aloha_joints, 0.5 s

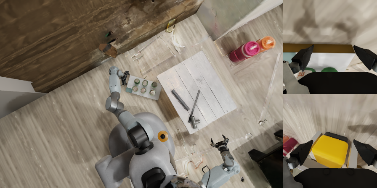R joints -42 60 18 75 145 -10 66, 534 -244 202, 32 43 -84, -93 -3 -37, 92. L joints 77 -55 -72 -35 -143 30 -62, 75 624 12, 25 -25 -94, 69 72 -1, 92. Camera 93 363 1501, 2 4 -100, 88 -48 0
[1.337, -0.958, -1.255, -0.619, -2.503, 0.529, -1.076, 1.00, -0.738, 1.042, 0.313, 1.314, 2.528, -0.179, 1.160, 1.00]

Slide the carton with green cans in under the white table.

[1.255, -0.951, -1.208, -0.600, -2.495, 0.573, -1.108, 1.00, -0.738, 1.042, 0.313, 1.314, 2.528, -0.179, 1.160, 1.00]
